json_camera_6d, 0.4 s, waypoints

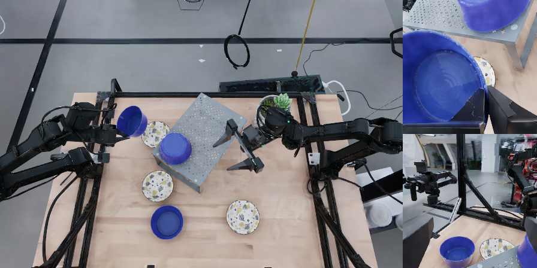R 66 69 795, -88 44 -18, -48 -79 38, 80. L -264 10 924, 73 8 68, -10 100 -1, 3. Camera 1033, -1 -42 -91
{"right": {"position": [0.066, 0.069, 0.795], "rotation": [-0.028, -0.423, -0.906, -0.476, -0.791, 0.384], "gripper": 0.080}, "left": {"position": [-0.264, 0.010, 0.924], "rotation": [0.673, 0.054, -0.738, -0.095, 0.995, -0.014], "gripper": 0.003}}

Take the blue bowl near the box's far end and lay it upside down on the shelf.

{"right": {"position": [0.066, 0.069, 0.795], "rotation": [-0.029, -0.423, -0.906, -0.476, -0.791, 0.385], "gripper": 0.081}, "left": {"position": [-0.197, 0.060, 0.839], "rotation": [0.286, -0.153, -0.946, -0.171, 0.963, -0.208], "gripper": 0.000}}
